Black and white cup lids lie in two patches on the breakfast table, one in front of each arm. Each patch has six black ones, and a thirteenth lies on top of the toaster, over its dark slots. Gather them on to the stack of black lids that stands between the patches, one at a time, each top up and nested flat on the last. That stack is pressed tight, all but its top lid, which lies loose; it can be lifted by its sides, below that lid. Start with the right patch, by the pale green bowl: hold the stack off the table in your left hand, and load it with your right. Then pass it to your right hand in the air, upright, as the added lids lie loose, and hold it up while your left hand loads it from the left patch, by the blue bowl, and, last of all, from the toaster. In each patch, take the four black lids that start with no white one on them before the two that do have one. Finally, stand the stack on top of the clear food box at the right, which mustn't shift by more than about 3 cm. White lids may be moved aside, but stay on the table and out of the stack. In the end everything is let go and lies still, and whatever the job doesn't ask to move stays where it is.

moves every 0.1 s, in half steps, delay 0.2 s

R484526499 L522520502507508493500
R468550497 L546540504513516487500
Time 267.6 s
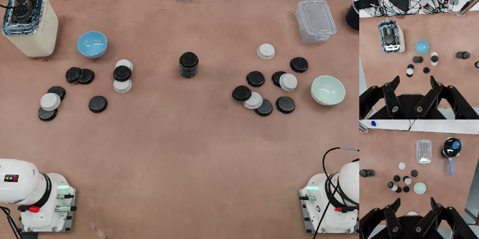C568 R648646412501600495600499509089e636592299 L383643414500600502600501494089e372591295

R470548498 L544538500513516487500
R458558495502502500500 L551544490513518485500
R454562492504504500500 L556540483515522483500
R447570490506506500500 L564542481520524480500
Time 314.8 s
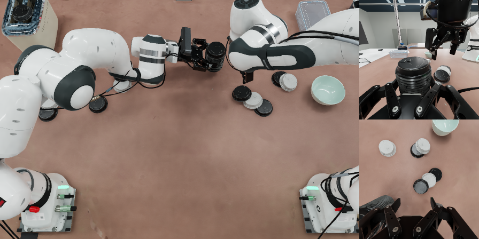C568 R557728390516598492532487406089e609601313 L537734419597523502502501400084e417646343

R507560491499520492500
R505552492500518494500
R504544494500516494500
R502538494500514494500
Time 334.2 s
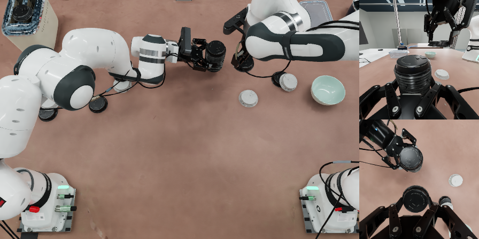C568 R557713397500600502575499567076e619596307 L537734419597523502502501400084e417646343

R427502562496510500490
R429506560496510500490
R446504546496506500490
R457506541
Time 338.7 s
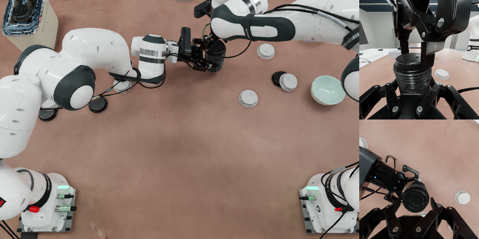C568 R533720419500600500581500559089e605614331 L537734419597523502502501400084e417646343

R546458482496488498500
R568470474496484498500
R587480467496482500500
R600484460496480500500
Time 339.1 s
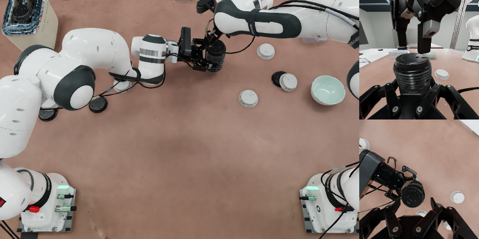C568 R537715421500600502579499562089e607612329 L537734419597523502502501400084e417646343

R575484462498484502500
R572486460498484504500
R572488458498482504500
R574492458496482504500
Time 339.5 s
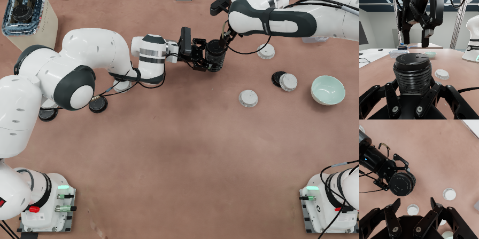C568 R550715420502600501573498569089e613607326 L537734419597523502502501400084e417646343

R582500459496482504500
R586506459498480506500
R573508462498482506500
R571516462498482506500
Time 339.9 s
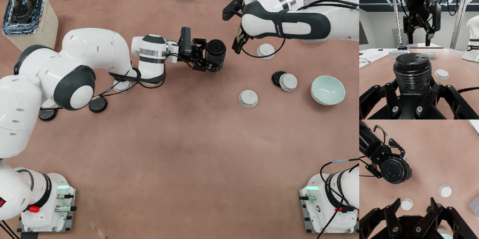C568 R562716417503600501565498576089e617603322 L537734419597523502502501400084e417646343

R569524464498482504500
R561524467498484504500
R563534467498482504500
R565538469498482504500
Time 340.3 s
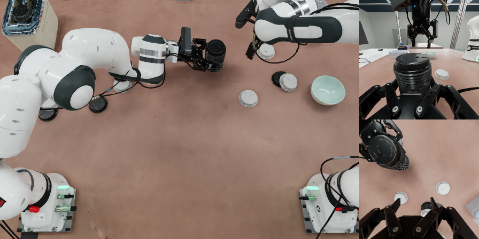C568 R573721414502600501557498582089e621601319 L537734419597523502502501400084e417646343

R567544469500480504500
R569548472500480504500
R571548472500480504500
R570550474500480504500
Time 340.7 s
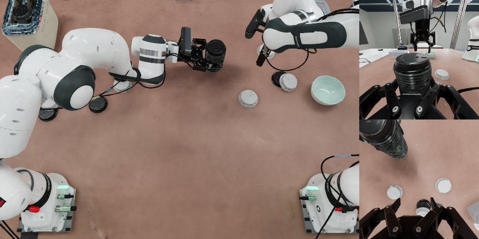C568 R583729412502600500548499587089e623600319 L537734419597523502502501400084e417646343

R550532480500486504500
R548534482500486504500
R550540482498484502500
R554548482498482502500
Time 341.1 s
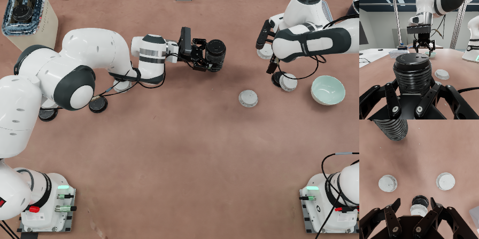C568 R594737409501600501540499592089e626600320 L537734419597523502502501400084e417646343

R545542488498486502500
R541540491500488502500
R535534495500490502500
R531530495500490500500
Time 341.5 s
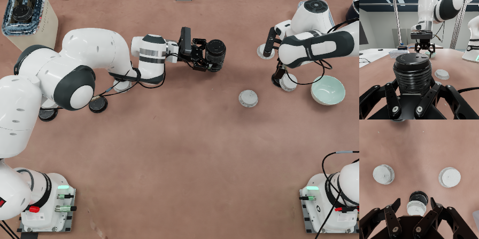C568 R601744407501600500532500595089e628601321 L537734419597523502502501400084e417646343

R529526494500492500500
R524522496500494500500
R522518498
R520516498500494500500
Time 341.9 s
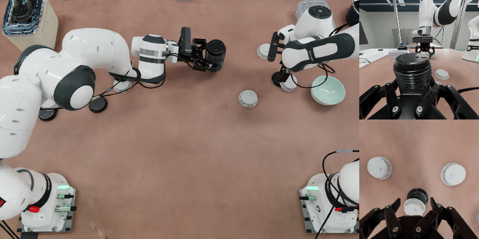C568 R606748406500600500528500596089e629602323 L537734419597523502502501400084e417646343

R518514499
R518514497
R518514497498496500500
R514510499
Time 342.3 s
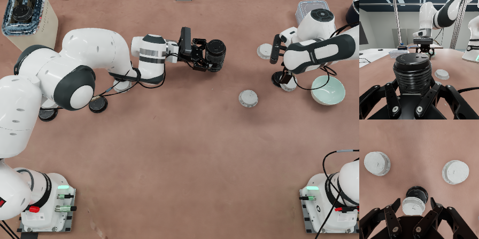C568 R608751406500600500526500597089e630603324 L537734419597523502502501400084e417646343

R510506501
R506504502
R504502502
R504502502
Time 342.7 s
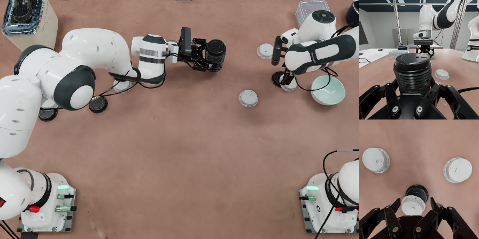C568 R610752405500600500525500597089e630603325 L537734419597523502502501400084e417646343

R504502502
R502502502
R502500502
hold
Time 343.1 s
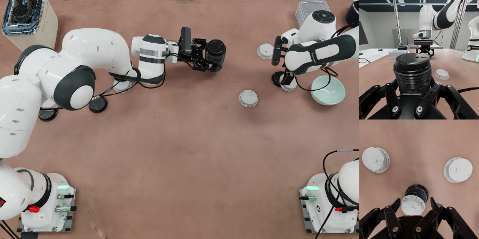C568 R610752405500600500524500597089e630603325 L537734419597523502502501400084e417646343

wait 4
R500514502
R500530500
R500540500
R500544500
R498532500
R498520502
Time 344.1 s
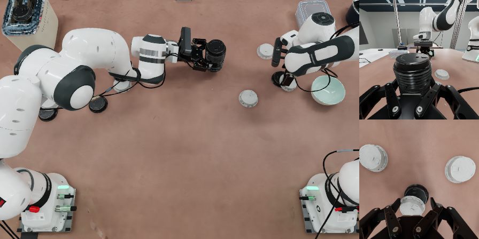C568 R611755405500600500524500597089e630605327 L537734419597523502502501400084e417646343

R496508504
R496500502
R496498502
R496498500
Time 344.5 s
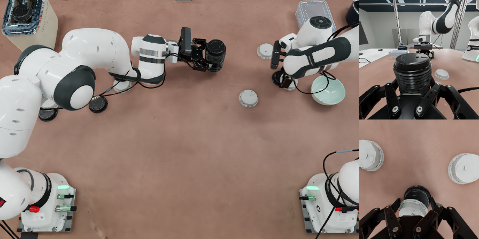C568 R611759405500600499524501597089e630607330 L537734419597523502502501400084e417646343

R496498500
R496498500
R496498498502502498460
R496496498502502498460
R498498498500502500460
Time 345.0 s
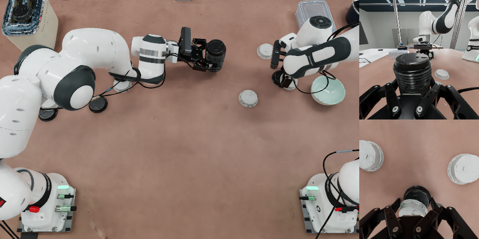C568 R611759406500600500523501597089e630607330 L537734419597523502502501400084e417646343

R500498496500502500460
R482490501500502500460
R463482505500502500460
R447468510
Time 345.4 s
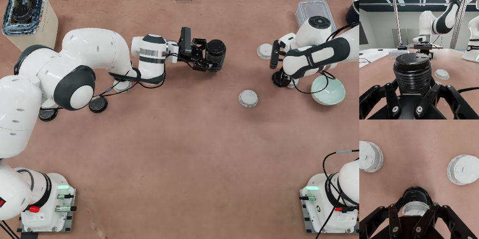C568 R610759406500600500524500597077e630607330 L537734419597523502502501400084e417646343

R437456513
R445432509
R457414506
R462398503498504500490
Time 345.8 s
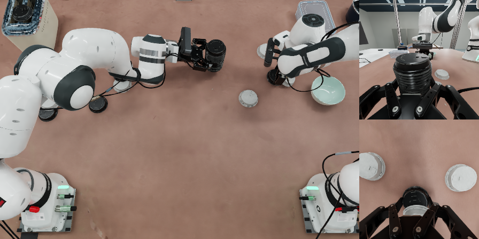C568 R603756408500600501524499597077e628606329 L537734419597523502502501400084e417646343

R460390501498510502490
R438384499498516502490
R416384499496522504490
R396384501496524504490
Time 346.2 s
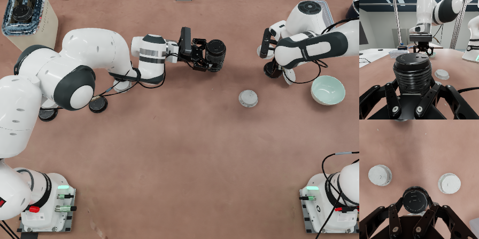C568 R598746410501600502525498597077e626603324 L537734419597523502502501400084e417646343

R383388504496526504490
R379392506496526504490
R379394508496528504490
R381404510496526506490
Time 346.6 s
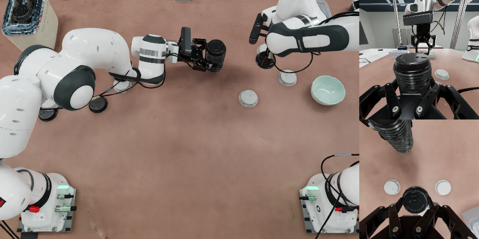C568 R583728412502600502538497593077e623600318 L537734419597523502502501400084e417646343

R383414510494526505490
R389436511494522505490
R391458513494520505490
R413482513492514505490
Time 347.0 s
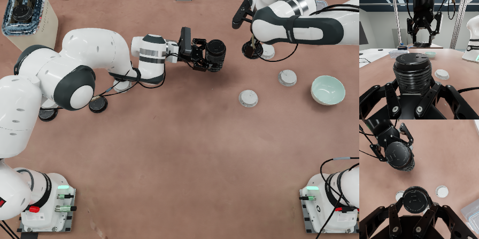C568 R566713414502600503550496587076e620600316 L537734419597523502502501400084e417646343

R414502515492514503490
R414512519492514503490
R412516519494514503490
R432512516494510501490
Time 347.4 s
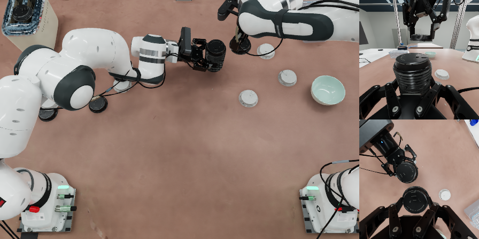C568 R555709414501600503556497583076e616602318 L537734419597523502502501400084e417646343

R443514513494506501490
R453512514
R457512514
R461512513
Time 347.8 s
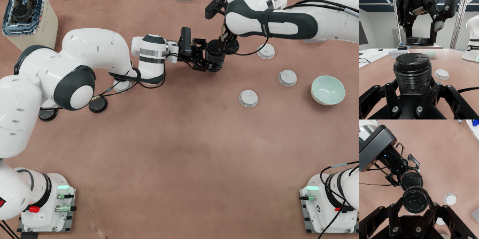C568 R543711416500600501562499579076e611606324 L537734419597523502502501400084e417646343

R465510509496502500490
R471510508
R475508508
R477506508
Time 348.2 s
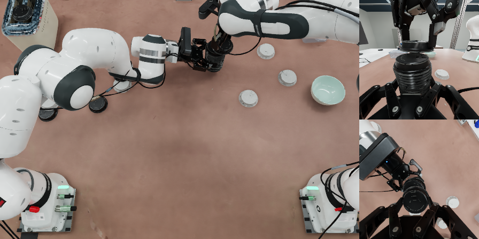C568 R538713417500600501563499578076e609609327 L537734419597523502502501400084e417646343

R477506506
R477504506
R484504505
R490502505
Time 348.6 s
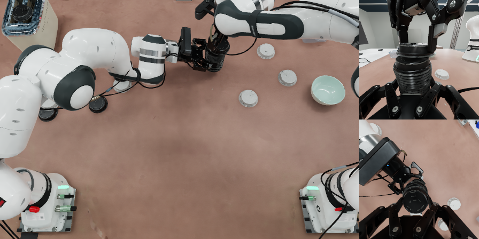C568 R535714418500600501563499578076e607611328 L537734419597523502502501400084e417646343

R494500503
R498500504
R498498504
hold
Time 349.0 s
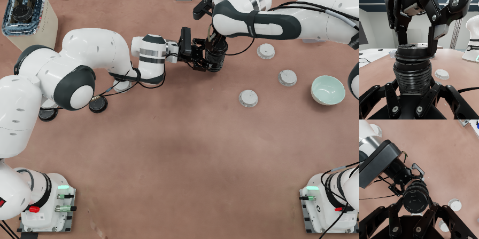C568 R534715418500600501563499578076e607612329 L537734419597523502502501400084e417646343

R496500504
R496500502
hold
hold
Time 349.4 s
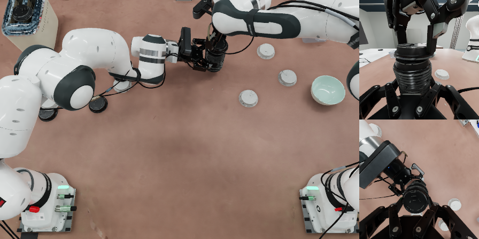C568 R534714418500600500563500577076e606612329 L537734419597523502502501400084e417646343

hold
hold
hold
hold
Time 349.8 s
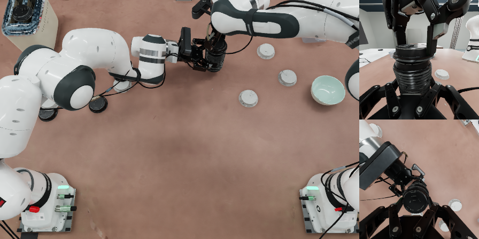C568 R533715419500600500563500578076e606613330 L537734419597523502502501400084e417646343

hold
hold
hold
R500510502
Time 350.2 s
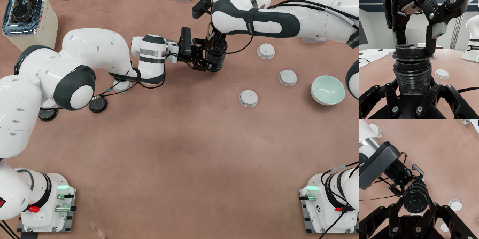C568 R533715419500600499563500577076e606613330 L537734419597523502502501400084e417646343

R500522506
R499530508
R499538508
R497530510
R495520512
R495510510
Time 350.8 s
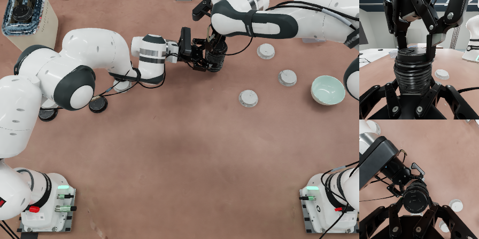C568 R534718418501600498563501578076e606614331 L537734419597523502502501400084e417646343

R495504510
R495502510
R495502510
R497504508
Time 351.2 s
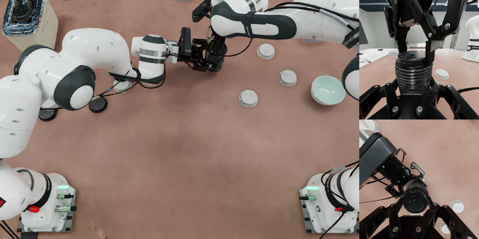C568 R534719419501600498563501578076e606615332 L537734419597523502502501400084e417646343

R498504506
R500504504502500500514
R500502502502500500513
R502482500500500498513
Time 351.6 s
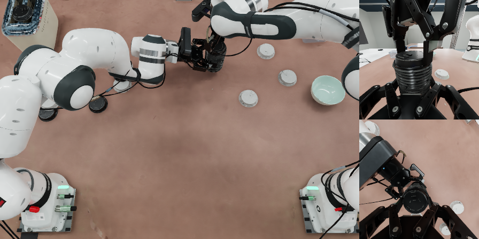C568 R533719420500600499563501578076e606615332 L537734419597523502502501400084e417646343

R504464498500500498508
R510454499
R518448496
R533454491500496502500
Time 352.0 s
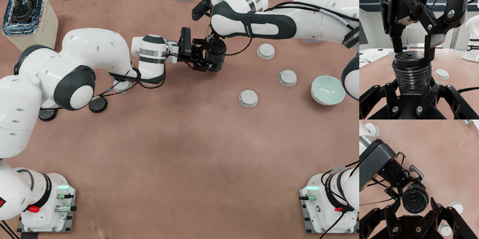C568 R533718421499600500563500577089e606615332 L537734419597523502502501400084e417646343

R545462488501494508500
R554472482502488520500 L485496493
R558482477503484532500 L469494483
R553488466503484534500 L444492469
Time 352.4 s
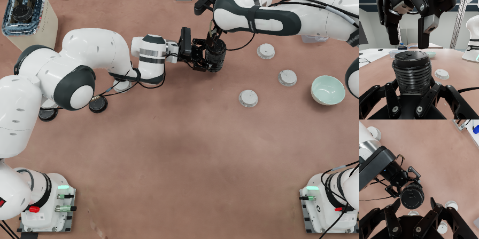C568 R535714423498600502561499579089e608613331 L537734419597523502501501400084e417645343

R547492460504486530500 L423484458
R532496454504488524500 L408476448
R518498453502490520500 L402468442
R504504452504488524500 L401466438
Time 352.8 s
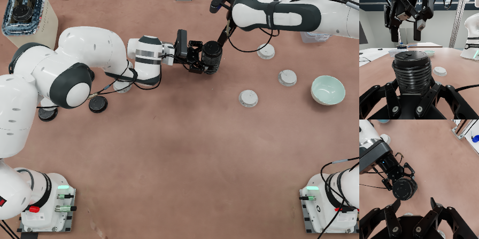C568 R542714424482598504554506584089e615608327 L532736417597524501501502400084e415642343

R496510452504486528500 L401466436
R490516451507482535500 L403468434
R488520451507480539500 L405468434
R484520453508478543500 L415470441
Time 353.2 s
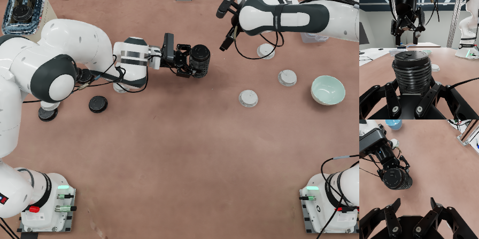C568 R541716421469595505546510588089e619605325 L519734411597524501501502400084e409632341

R482520454510478543500 L424472448
R477522458510478545500 L447474461
R473526462510478545500 L468478473
R467530465508476545500 L483480483
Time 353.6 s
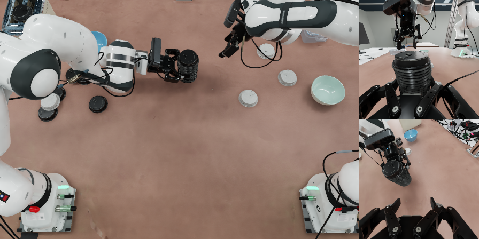C568 R538719417451587505533514593089e623605326 L508732405597524501500501400084e404624339

R464532469508476547500 L493482489e503484482
R458530472508478549500 L495484492e507486483
R456528474508478549500 L495488494
R452524476508478551500 L497492494
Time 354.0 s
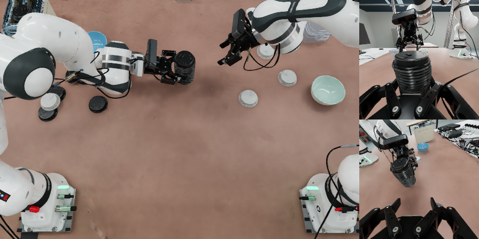C568 R534724412431572501515513598089e631609332 L505731402597523501501501400084e402621337

R446518477508476553500 L500496496
R439510481508476555500
R437504487507478557500
R437500489505478557500
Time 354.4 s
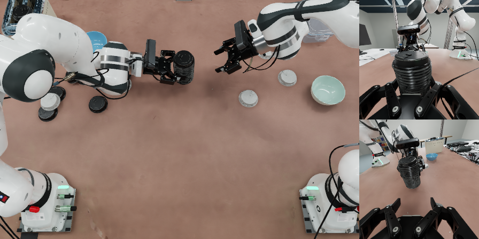C568 R529730408418556494499509600089e640619342 L504729401597523502502501400084e402620336

R435496491505478557500
R434494493503486542500
R438494493502492528500 Le510502495
R443492491501496516500 Le513502493
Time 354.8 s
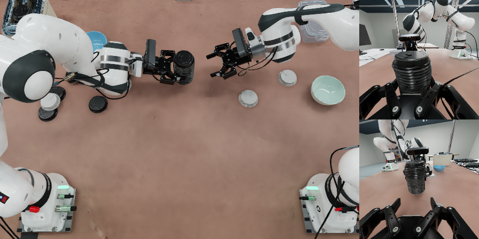C568 R522734405408536485485502599089e646633351 L504729401597523502502501400084e403620335

R447488486499496510500
R453488486500496506500 L502504498
R459488489
R465490489
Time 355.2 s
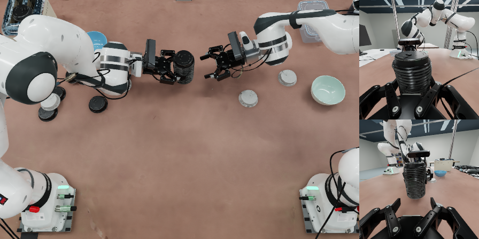C568 R517735405405528483483501599089e646641355 L504729401597523502501502400084e404620335

R469494491
R469496491
R471496492
R476494494
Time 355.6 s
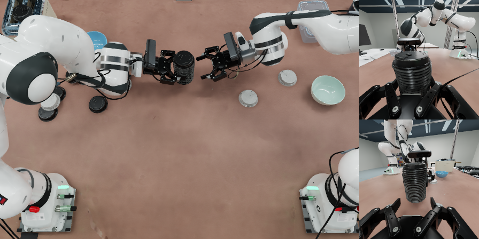C568 R512735404406528482481500598089e644642356 L504729401597523502502501400084e404620334

R480492494 Le508502495
R484490495 Le508502495
R486488495
R486488495
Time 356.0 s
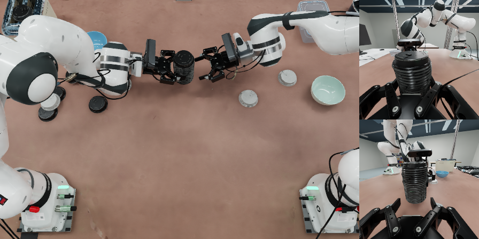C568 R511736404406527482481500598089e643643356 L504729401597523502502501400084e404620334

R488490495
R490492495
R496496498
hold
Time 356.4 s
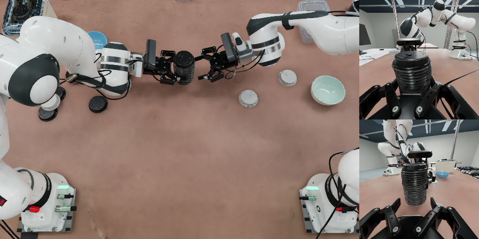C568 R509735403405527482481500598089e643643357 L504729401597523502501501400084e405620334

hold
hold
hold
R483504493
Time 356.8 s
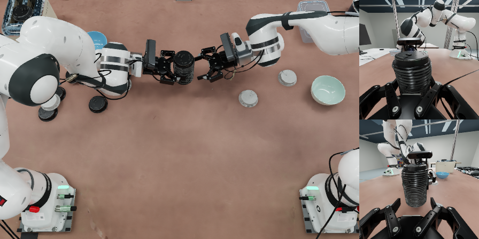C568 R509735403405526482481500598089e643644357 L504729401597523502502501400084e405620334

R465510485
R449516482
R441518481
R447516490
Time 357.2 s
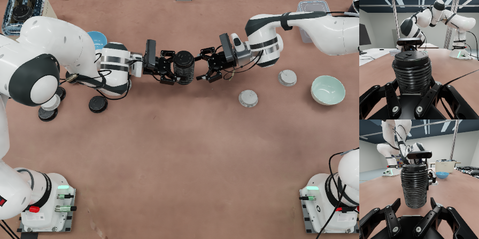C568 R507735402405526482482501598089e642644357 L504729401597523502501501400084e405620334

R454512496
R464510503
R470506502
R476506502
